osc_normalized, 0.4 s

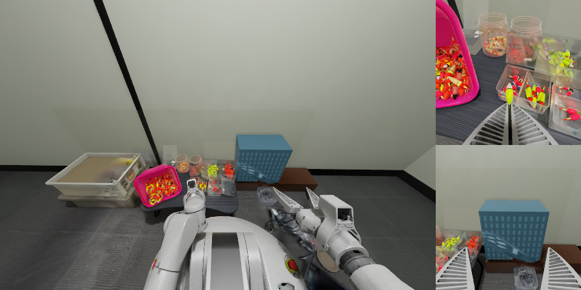R 335 -263 306, 93 0 -36, -1 -100 0, 119. L 478 169 86, 71 21 -67, 28 -96 -1, 1. Base. Camera 41 24 745, 81 0 -59, 0 -100 0

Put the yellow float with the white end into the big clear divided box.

[0.000, 0.000, 0.000, 0.000, 0.000, 0.000, -0.98, 0.075, -0.275, 0.050, 0.000, 0.021, -0.166, 0.99, 0.000, 0.000, 0.000]
